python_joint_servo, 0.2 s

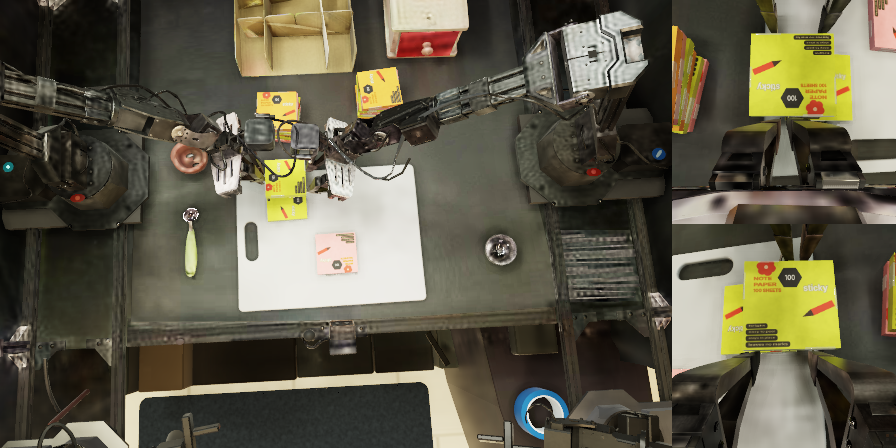R joints -1 20 20 31 14 -25, -27 46 46, -13 60 -79, 99 0 -16, 40. L joints 3 -9 55 -36 16 31, -14 144 49, -13 -51 -85, -99 -2 17, 4. Camera -312 13 1002, 20 -1 -98, -5 -100 0
right.servo_j([-0.013, 0.347, 0.356, 0.545, 0.244, -0.429])
right.gripper.move(0.040)
left.servo_j([0.054, -0.158, 0.962, -0.623, 0.277, 0.549])
left.gripper.move(0.004)

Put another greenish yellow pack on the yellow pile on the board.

right.servo_j([0.060, 0.327, 0.337, 0.113, 0.182, 0.000])
left.servo_j([-0.069, -0.182, 0.963, -0.221, 0.195, 0.105])
left.gripper.move(0.003)
